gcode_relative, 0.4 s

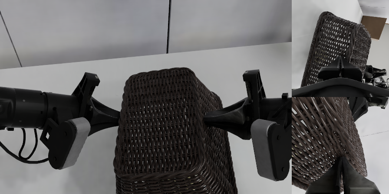R 302 -154 186, 47 76 -44, 53 16 83, 0. L 352 -2 158, 12 -86 -50, 24 -47 85, 0. Camera 5 11 613, 64 -12 -76, -18 -98 0

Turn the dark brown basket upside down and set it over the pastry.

T1 G91 G1 X-14.5 Y-5.6 Z-5.0 A-4.8 B-5.9 C3.4 S0.0
T2 G91 G1 X-8.8 Y-2.5 Z-9.1 A1.7 B-6.7 C-4.4 S0.0
